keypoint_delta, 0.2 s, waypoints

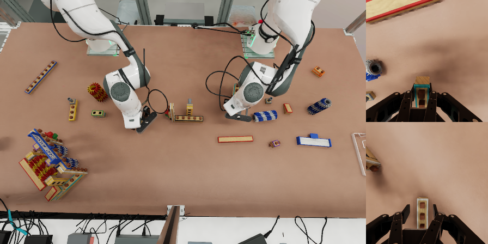R -219 886 296, 0 100 0, -64 0 -77, 57. L 289 881 394, 10 96 26, -98 4 21, 32. Camera 935, 0 95 32, 100 0 0

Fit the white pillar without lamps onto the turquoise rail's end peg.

R498500503502499505496500498 L500500500532499493469502507
